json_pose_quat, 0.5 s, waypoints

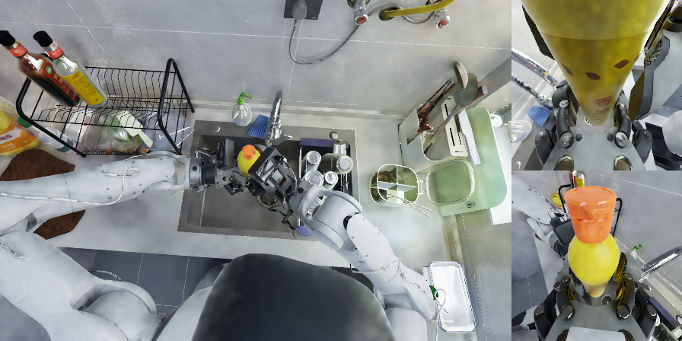R 388 125 347, 35 91 -21, 93 -36 0, 75. L 387 93 273, 33 -93 -17, -94 -33 0, 59. Camera 185 38 931, 31 9 -95, 28 -96 0
{"right": {"position": [0.388, 0.125, 0.347], "rotation": [0.355, -0.641, -0.440, -0.520], "gripper": 0.075}, "left": {"position": [0.387, 0.093, 0.273], "rotation": [0.374, 0.623, -0.441, 0.526], "gripper": 0.059}}

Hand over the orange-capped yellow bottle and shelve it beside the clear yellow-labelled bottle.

{"right": {"position": [0.379, 0.103, 0.345], "rotation": [0.355, -0.640, -0.443, -0.517], "gripper": 0.076}, "left": {"position": [0.383, 0.104, 0.276], "rotation": [0.377, 0.621, -0.440, 0.527], "gripper": 0.019}}
